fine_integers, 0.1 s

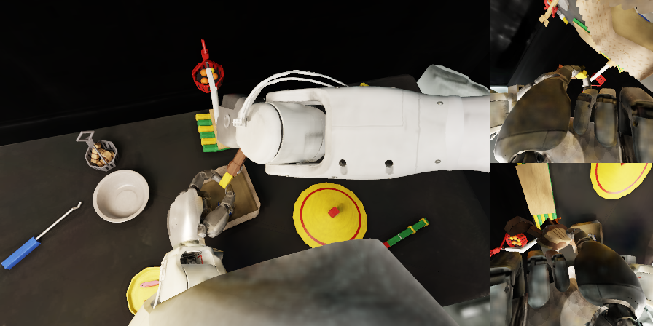R 495 -42 203, 33 -38 -86, -77 -63 -2, 27, tips -54 -73 200, -52 -110 200, -28 -75 100, -8 -78 94, 10 -86 82. L 442 25 125, 57 -71 -42, 78 63 0, 14, tips -43 84 192, -43 107 193, -26 77 97, -6 80 93, 13 86 84. Camera 180 34 788, 41 -8 -91, -20 -98 0
49490,-4178,20300,25659,-12250,7119,2703,-5369,-7273,19952,-5153,-10986,20019,-2832,-7472,9959,-840,-7805,9363,989,-8587,8179,44225,2512,12508,8828,18455,-5658,1441,-4346,8386,19221,-4311,10692,19256,-2587,7718,9730,-559,7954,9313,1318,8630,8387

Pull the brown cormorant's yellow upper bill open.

49785,-4573,19789,26143,-12494,6198,0,-5366,-7266,19956,-5184,-11052,20037,-2832,-7473,9959,-843,-7809,9358,989,-8588,8178,44235,2523,12519,8825,18453,-5658,0,-4339,8386,19221,-4310,10684,19253,-2587,7718,9730,-559,7954,9313,1316,8633,8385
